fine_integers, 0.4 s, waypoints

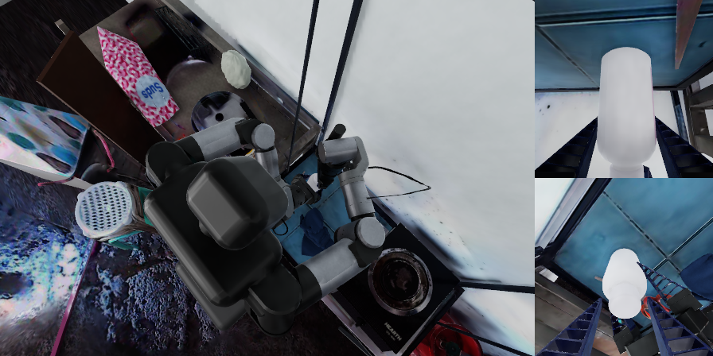R 404 -34 149, 0 0 -100, -70 -71 0, 59. L 401 -34 86, 76 -4 -65, 5 100 0, 68. Camera 37 -144 1196, 20 22 -95, 75 -66 0
40447,-3386,14897,29036,-11965,91,5874,40081,-3377,8572,565,22834,-249,6806

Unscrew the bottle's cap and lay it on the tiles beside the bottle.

40447,-3386,14897,29059,-11925,55,0,40157,-3439,8490,584,22840,-267,2763
